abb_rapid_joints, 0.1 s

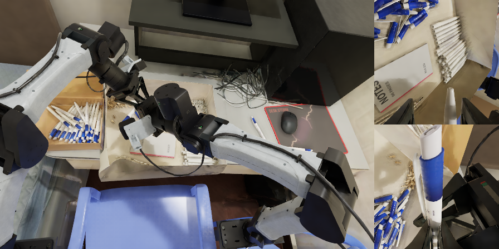R joints 46 94 65 -4 2 -87, 342 10 176, 61 58 -55, 42 36 84, 9. L joints -27 138 136 -79 45 -13, 381 0 154, -23 -68 -70, -22 -66 72, 42. Camera 5 0 715, 46 -20 -87, -10 -98 18
T_ROB_R: MoveAbsJ [45.9,94.0,64.7,-4.0,2.1,-87.4], vmax, fine, tool0;
T_ROB_R: g_MoveTo 8.6;
T_ROB_L: MoveAbsJ [-27.5,137.7,135.7,-79.0,45.1,-13.0], vmax, fine, tool0;
T_ROB_L: g_MoveTo 41.8;

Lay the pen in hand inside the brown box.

T_ROB_R: MoveAbsJ [45.9,93.8,64.6,-4.0,2.3,-87.4], vmax, fine, tool0;
T_ROB_R: g_MoveTo 0.0;
T_ROB_L: MoveAbsJ [-27.8,135.3,134.1,-78.3,45.4,-13.4], vmax, fine, tool0;
T_ROB_L: g_MoveTo 0.0;
